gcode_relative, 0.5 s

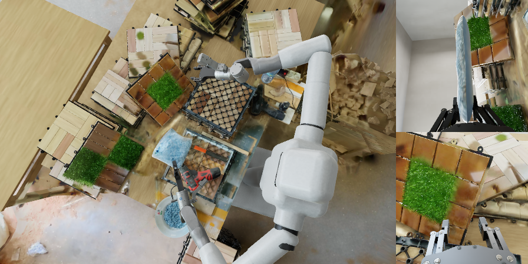R 527 -369 234, 81 1 -58, 0 -100 0, 46. L 492 81 190, 53 -85 -2, -2 1 -100, 16. Camera 364 106 1470, 5 -16 -99, -96 -29 0

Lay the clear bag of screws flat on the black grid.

T1 G91 G1 X0.0 Y0.0 Z0.0 A0.0 B0.0 C0.0 S47.9
T2 G91 G1 X-23.0 Y-55.7 Z2.6 A-0.5 B-0.1 C-5.5 S0.0
